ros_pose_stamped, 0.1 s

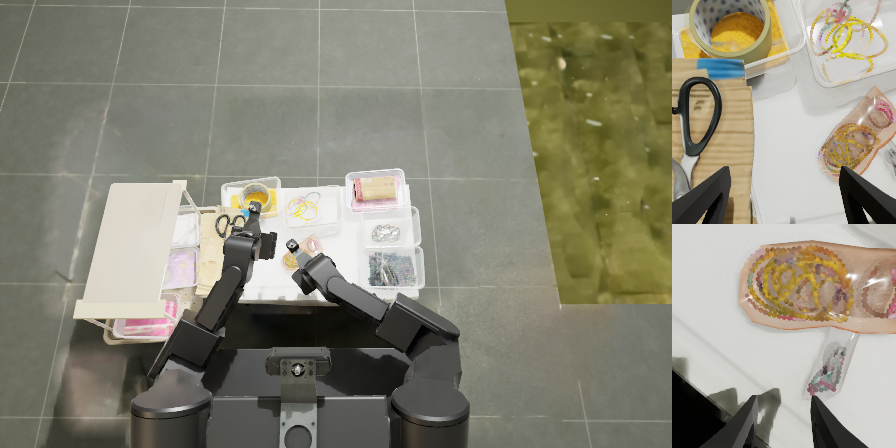R 385 12 51, 20 19 -96, 65 -76 -1, 33. L 460 141 141, 48 -9 -87, -17 -98 1, 68. Camera 19 -44 1311, 38 -1 -92, 0 -100 1
right_pose: {position: {x: 0.3845, y: 0.0118, z: 0.0513}, orientation: {x: -0.930, y: -0.340, z: -0.130, w: 0.055}}
right_gripper: {position: 0.0325}
left_pose: {position: {x: 0.4597, y: 0.1409, z: 0.1414}, orientation: {x: 0.963, y: -0.084, z: 0.253, w: 0.025}}
left_gripper: {position: 0.0677}

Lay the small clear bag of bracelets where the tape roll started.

right_pose: {position: {x: 0.4026, y: -0.0010, z: 0.0526}, orientation: {x: -0.956, y: -0.269, z: -0.110, w: 0.034}}
right_gripper: {position: 0.0465}
left_pose: {position: {x: 0.4597, y: 0.1411, z: 0.1414}, orientation: {x: 0.963, y: -0.084, z: 0.253, w: 0.025}}
left_gripper: {position: 0.0683}
